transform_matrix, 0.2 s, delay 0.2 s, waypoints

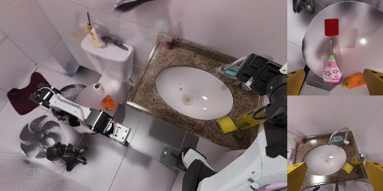R 227 -229 464, 78 -11 -62, -14 -99 0, 94. L 15 531 -372, 4 0 -100, 83 56 3, 94. Camera -68 -25 814, 33 15 -93, 40 -92 0
right matrix: 0.615 -0.136 0.777 0.227 -0.084 -0.991 -0.106 -0.229 0.784 0.000 -0.621 0.464; gripper: 0.094
left matrix: -0.561 0.827 0.037 0.015 0.828 0.561 0.002 0.531 -0.019 0.032 -0.999 -0.372; gripper: 0.094

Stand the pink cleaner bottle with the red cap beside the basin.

right matrix: 0.633 -0.133 0.763 0.228 -0.081 -0.991 -0.105 -0.229 0.770 0.005 -0.638 0.463
left matrix: -0.565 0.825 0.029 0.011 0.823 0.566 -0.046 0.518 -0.054 -0.002 -0.999 -0.378
